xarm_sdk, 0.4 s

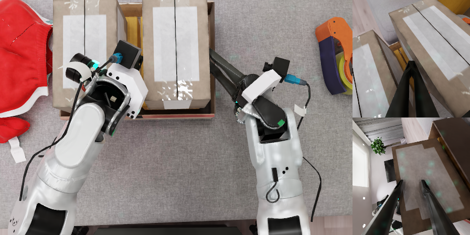R 413 -60 165, 68 70 -25, -31 -4 -95, 36. L 406 68 169, 63 -31 -71, -43 -90 2, 0. Camera 296 10 846, 2 -2 -100, 5 -100 2
right.set_servo_cartesian([412.9, -60.5, 165.3, -104.5, 11.0, -47.0])
right.set_gripper_position(823)
left.set_servo_cartesian([406.0, 67.6, 168.7, 178.7, -44.6, -24.3])
left.set_gripper_position(0)

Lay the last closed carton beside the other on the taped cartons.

right.set_servo_cartesian([411.0, -57.0, 156.8, -104.3, 11.1, -45.7])
right.set_gripper_position(849)
left.set_servo_cartesian([405.2, 63.4, 159.9, 178.2, -45.1, -24.8])
